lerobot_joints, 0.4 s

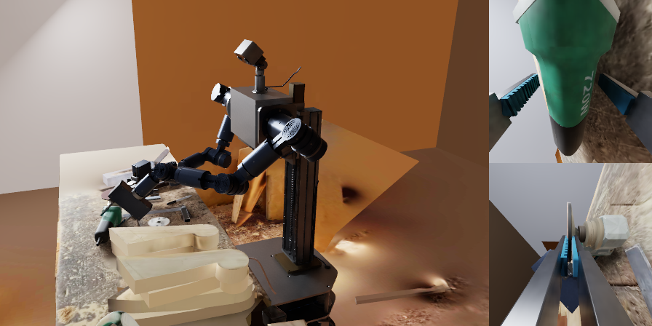R joints 115 -97 57 61 -66 2 -17, 667 -103 111, 82 57 -6, -3 -6 -100, 5. L joints -131 -112 147 -46 7 50 42, 733 25 44, 66 -28 -70, -68 20 -71, 78. Torso joints 529. Base. Camera 833 1747 886, -35 -87 -34, -93 37 0
{"right_j1.pos": 115.1, "right_j2.pos": -96.6, "right_j3.pos": 56.7, "right_j4.pos": 61.0, "right_j5.pos": -66.2, "right_j6.pos": 2.3, "right_j7.pos": -17.5, "right_grip.pos": 5, "left_j1.pos": -130.7, "left_j2.pos": -111.9, "left_j3.pos": 146.5, "left_j4.pos": -46.0, "left_j5.pos": 6.6, "left_j6.pos": 49.6, "left_j7.pos": 41.7, "left_grip.pos": 85, "t1.pos": 529.1, "forward.pos": 0.0, "left.pos": 0.0, "turn_left.pos": 0.0}

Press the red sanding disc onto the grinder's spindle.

{"right_j1.pos": 116.0, "right_j2.pos": -95.1, "right_j3.pos": 54.2, "right_j4.pos": 61.2, "right_j5.pos": -66.5, "right_j6.pos": 0.8, "right_j7.pos": -14.2, "right_grip.pos": 0, "left_j1.pos": -130.7, "left_j2.pos": -111.8, "left_j3.pos": 146.5, "left_j4.pos": -45.9, "left_j5.pos": 6.6, "left_j6.pos": 49.6, "left_j7.pos": 41.1, "left_grip.pos": 42, "t1.pos": 529.1, "forward.pos": 0.0, "left.pos": 0.0, "turn_left.pos": 0.0}
